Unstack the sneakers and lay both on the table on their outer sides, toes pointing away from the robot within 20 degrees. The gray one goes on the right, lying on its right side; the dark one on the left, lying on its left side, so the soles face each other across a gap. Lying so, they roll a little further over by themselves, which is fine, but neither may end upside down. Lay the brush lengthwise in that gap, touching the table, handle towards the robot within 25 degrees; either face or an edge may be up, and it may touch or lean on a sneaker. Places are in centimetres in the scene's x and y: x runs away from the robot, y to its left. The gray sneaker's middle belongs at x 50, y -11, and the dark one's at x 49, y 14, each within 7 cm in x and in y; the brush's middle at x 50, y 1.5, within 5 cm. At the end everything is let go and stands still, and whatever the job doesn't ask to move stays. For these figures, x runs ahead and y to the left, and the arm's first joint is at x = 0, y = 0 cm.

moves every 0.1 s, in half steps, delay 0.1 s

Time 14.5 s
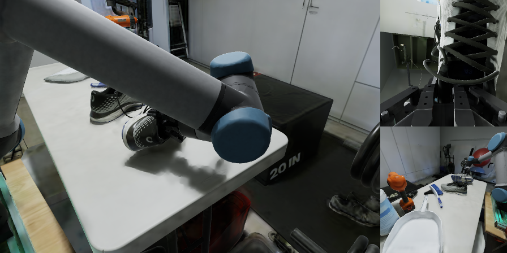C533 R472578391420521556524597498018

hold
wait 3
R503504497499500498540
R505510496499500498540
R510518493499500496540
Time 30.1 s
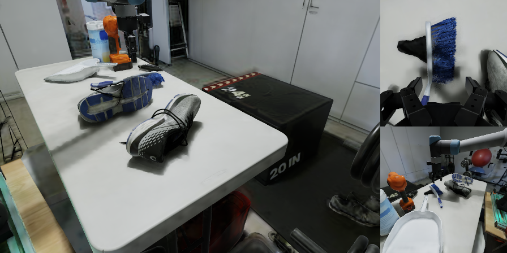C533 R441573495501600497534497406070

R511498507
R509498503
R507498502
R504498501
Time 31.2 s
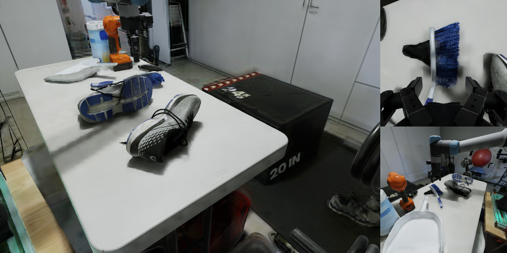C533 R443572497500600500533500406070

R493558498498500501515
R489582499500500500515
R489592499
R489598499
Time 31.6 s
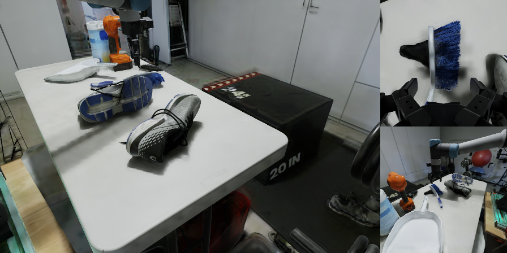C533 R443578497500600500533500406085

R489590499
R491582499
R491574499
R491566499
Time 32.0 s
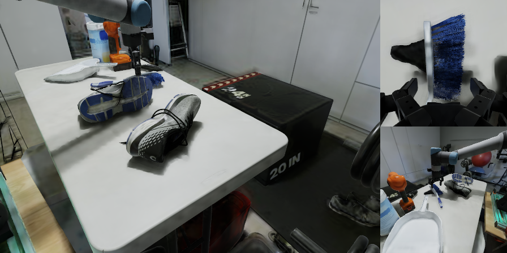C533 R442588496500600501533500406085

R493558498
R493550498
R494542500
R494534500
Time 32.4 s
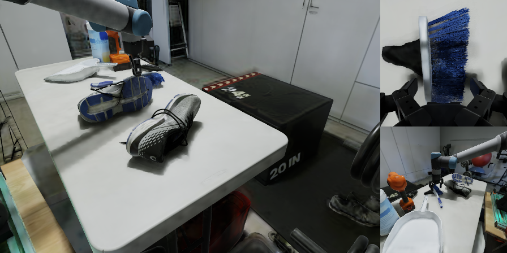C533 R442595496500600501533500406085

R494524500
R494516500
R493512498
R493508498
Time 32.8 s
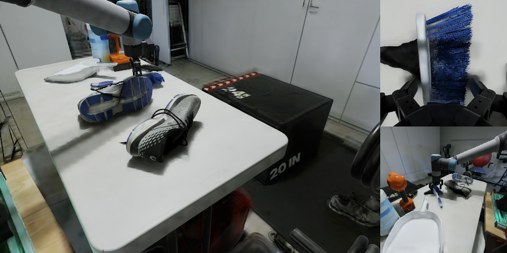C533 R442597496500600501533500406085

R493506498
R494504500
R496502499
hold
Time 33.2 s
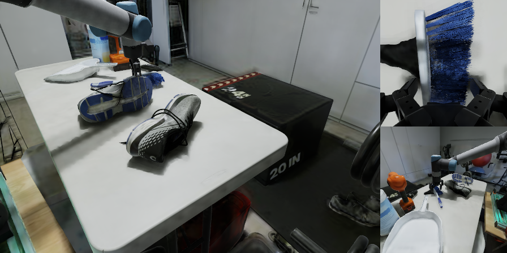C533 R442598496500600500533500406085

hold
hold
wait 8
R503498501500500500460
R503496501500500500460
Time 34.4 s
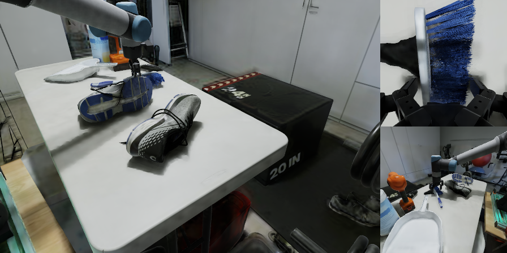C533 R441599496500600500533500406085

R503496501500500500460
hold
R500500500500500500460
R500500500500500500460
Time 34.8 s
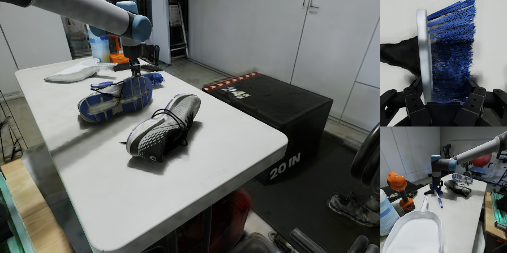C533 R441598496500600500533500406064

R500500500500500500460
R500482500500500500460
R501464497
R501430497500496500490
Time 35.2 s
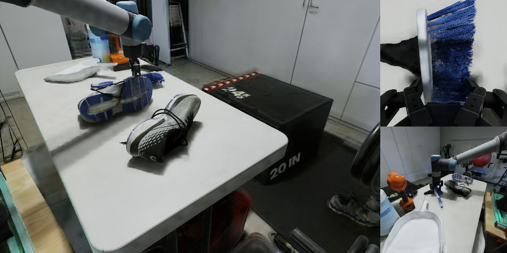C533 R441598496500600500533500406064

R501398496
R505358488500492500490
R507328481500490500490
R521326445500484500490
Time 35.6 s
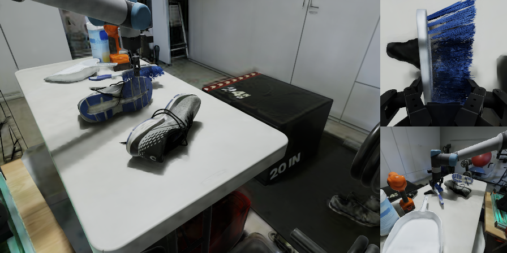C533 R442587496500600500535500406064

R532332415502478499490
R549372374502468499490
R560410343502458499490
R568446322500454500490
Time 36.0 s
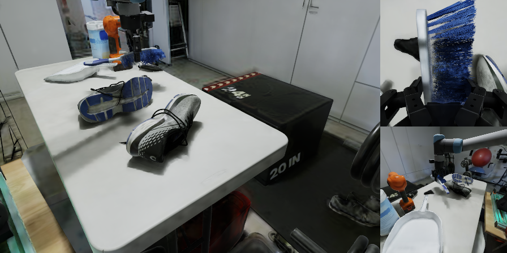C533 R445568487500600500543500410064

R573472310500452500490
R573486303500454500490
R574494301500454500490
R574508301500450500490
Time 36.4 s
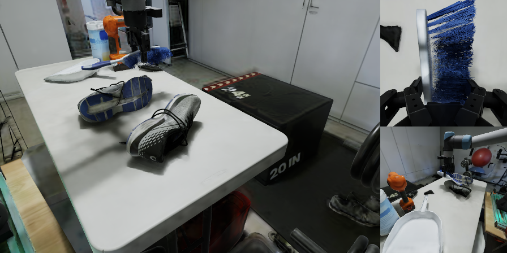C533 R454563465499600500560500420064

R573522303500444500490
R561564328500456500490
R553604354500470500490
R535632397502482499490
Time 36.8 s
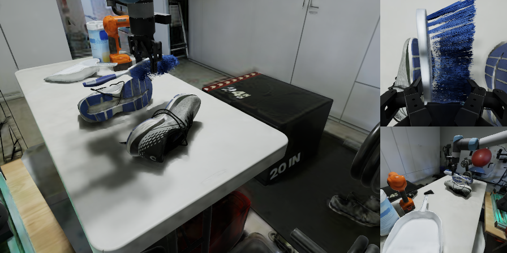C533 R463566442499600500575500434064

R521646433502492499490
R509636462
R502626480
R499606490
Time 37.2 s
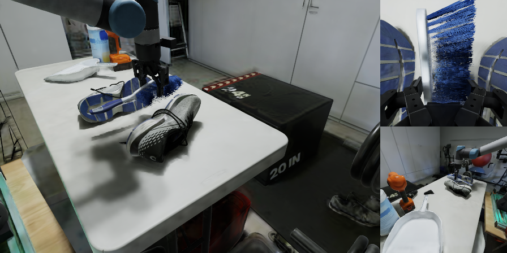C533 R467582433500600500579501438064

R498588494
R497570497
R497556497
R497544499
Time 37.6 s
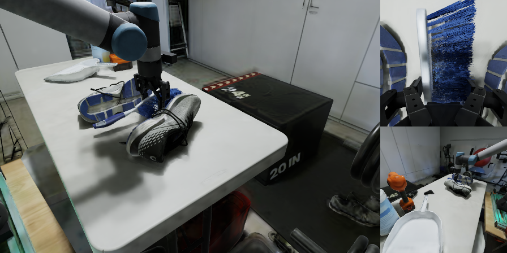C533 R467593432500600501579501438064

R497534499
R497524499
R497518499
R497512497
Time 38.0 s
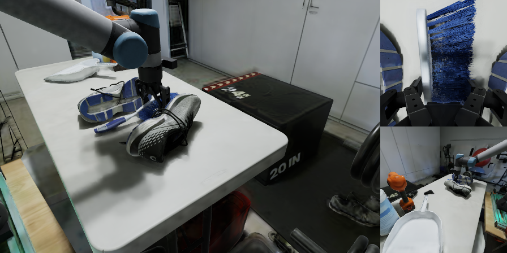C533 R467596432500600501579501438064

R497510497
R497508497
R497506499
R497506499
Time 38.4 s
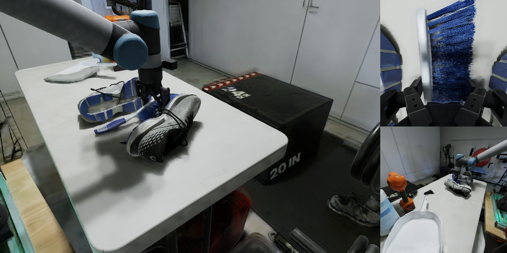C533 R467597432500600501579501438064

R497504499
hold
hold
hold
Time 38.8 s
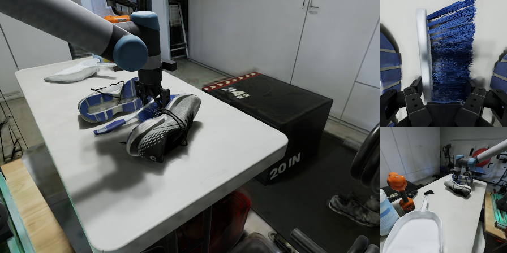C533 R467598432499600501579501438064

hold
hold
R500498500500500500522
R500496500500500500522
R500486500500500500522
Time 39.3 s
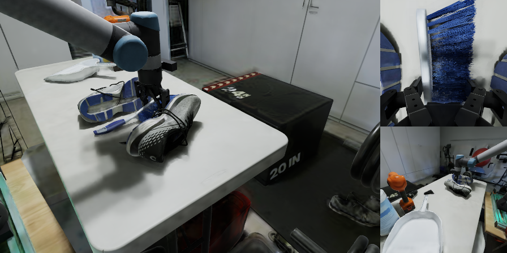C533 R467598432499600501579501438064

R500478500500500500522
R503450501499500498518
R503424501
R503384501
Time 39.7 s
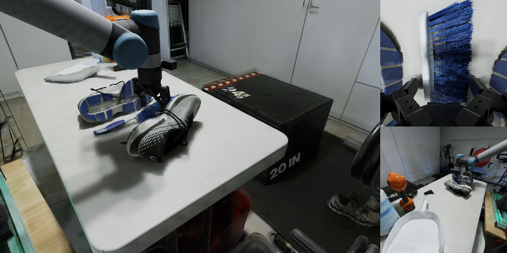C533 R467596431499600500579501438085

R503352501
R501328502
R501314502
R499324503
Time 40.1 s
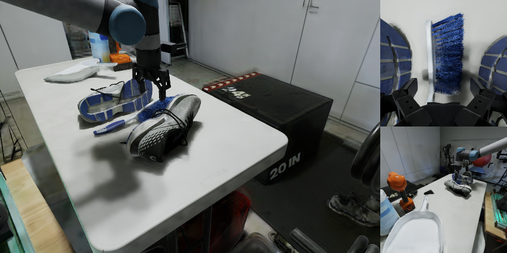C533 R467581431499600500579501438085

R499338503
R498370501
R498398501
R498430501
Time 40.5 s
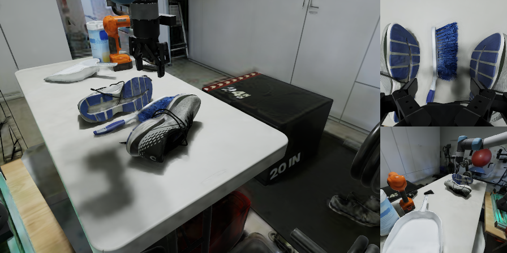C533 R467562431499600500578501438085

R498456501
R499472503
R499482503
R499488503
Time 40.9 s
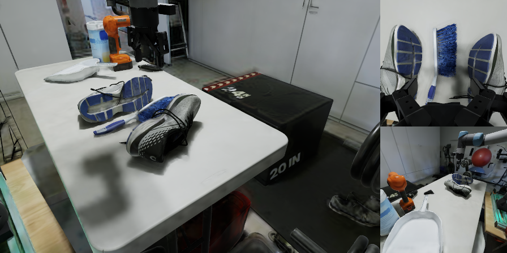C533 R467557431499600500578501438085

R499490503
R499492503
R498494501
hold
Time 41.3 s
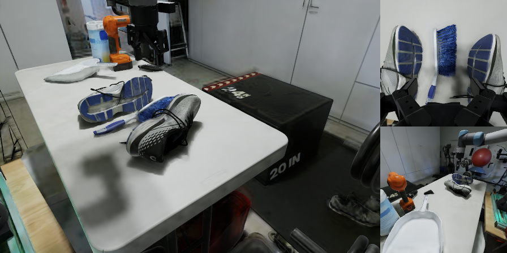C533 R467556432500600500579500438085

hold
hold
hold
hold
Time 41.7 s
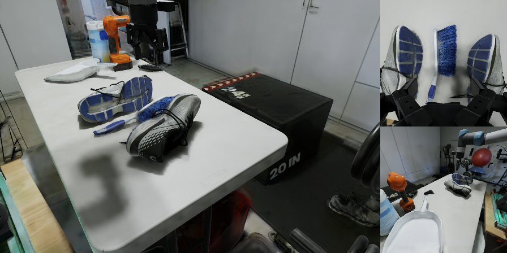C533 R467555432500600500579500438085

hold
hold
hold
hold
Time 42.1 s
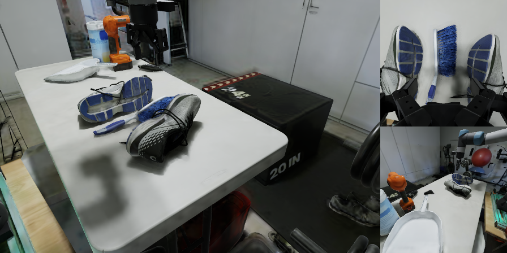C533 R467555432500600500579500438085

hold
hold
hold
hold
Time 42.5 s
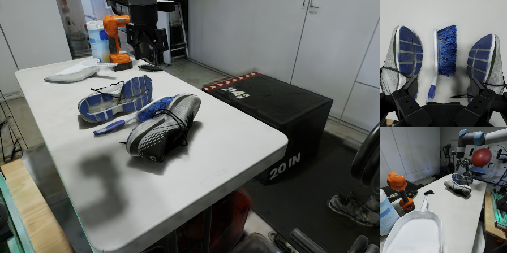C533 R467555432500600500579500438085

hold
hold
hold
hold
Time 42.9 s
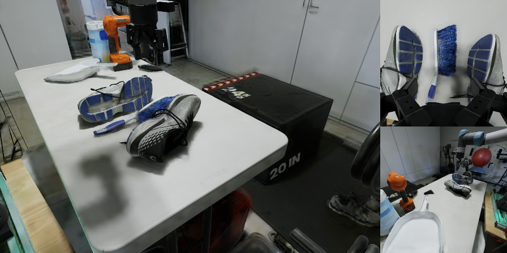C533 R467555432500600500579500438085

done
